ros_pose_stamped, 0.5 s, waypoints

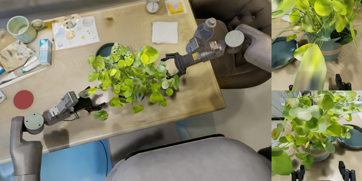R 359 -153 137, 1 91 -42, 100 -2 0, 70. L 337 152 71, 25 -86 -43, -96 -26 -4, 70. Camera 131 42 871, 23 -6 -97, -27 -96 0
right_pose: {position: {x: 0.3587, y: -0.1528, z: 0.1369}, orientation: {x: -0.600, y: -0.590, z: -0.384, w: 0.379}}
right_gripper: {position: 0.0700}
left_pose: {position: {x: 0.3367, y: 0.1520, z: 0.0707}, orientation: {x: 0.665, y: -0.524, z: 0.433, w: 0.308}}
left_gripper: {position: 0.0696}

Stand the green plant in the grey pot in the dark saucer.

right_pose: {position: {x: 0.3578, y: -0.1495, z: 0.1333}, orientation: {x: -0.603, y: -0.591, z: -0.380, w: 0.378}}
left_pose: {position: {x: 0.3281, y: 0.1490, z: 0.0735}, orientation: {x: 0.671, y: -0.512, z: 0.428, w: 0.322}}
left_gripper: {position: 0.0700}
